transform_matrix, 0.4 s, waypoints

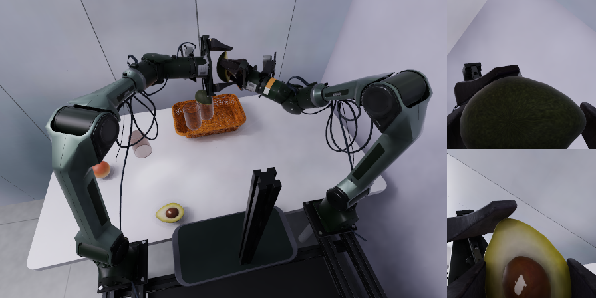R 398 -75 334, 70 71 9, 44 -32 -84, 62. L 396 -80 341, 21 -95 -23, 65 -5 76, 92. Camera -202 70 727, 60 -13 -79, -22 -98 0
right matrix: 0.569 0.435 0.697 0.398 -0.627 -0.319 0.711 -0.075 0.532 -0.842 0.091 0.334; gripper: 0.062
left matrix: 0.734 0.647 0.207 0.396 0.308 -0.045 -0.950 -0.080 -0.605 0.761 -0.233 0.341; gripper: 0.092

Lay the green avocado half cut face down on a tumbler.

right matrix: 0.571 0.436 0.695 0.398 -0.623 -0.321 0.713 -0.076 0.535 -0.840 0.088 0.335; gripper: 0.056
left matrix: 0.734 0.643 0.220 0.399 0.321 -0.043 -0.946 -0.080 -0.599 0.765 -0.237 0.340; gripper: 0.077
